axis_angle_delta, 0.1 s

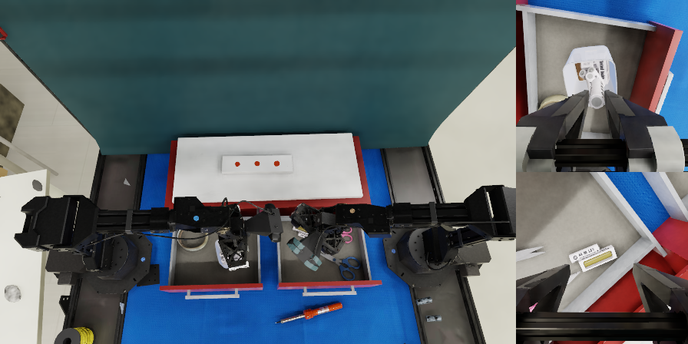R 40 -105 134, 2 28 -96, 65 72 23, 61. L 6 82 192, -4 -9 -99, -99 -15 5, 13. Camera -158 30 1012, 41 0 -91, -2 -100 0

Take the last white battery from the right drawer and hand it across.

right position: 0.8 -0.9 -1.9; rotation: -0.73 -0.09 0.68 11.6; gripper: 6.1
left position: 0.4 1.9 -0.7; rotation: 0.96 0.06 0.28 11.0; gripper: 0.6
